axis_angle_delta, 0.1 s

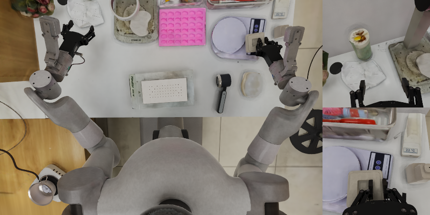R 412 -361 82, 70 9 -70, 13 -99 0, 18. L 466 320 160, 78 -20 -59, -26 -97 -1, 71. Camera 304 -2 863, -19 5 -98, -2 -100 -5

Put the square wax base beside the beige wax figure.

right position: -2.7 -6.4 -0.3; rotation: 0.00 0.00 -1.00 5.4; gripper: 0.0
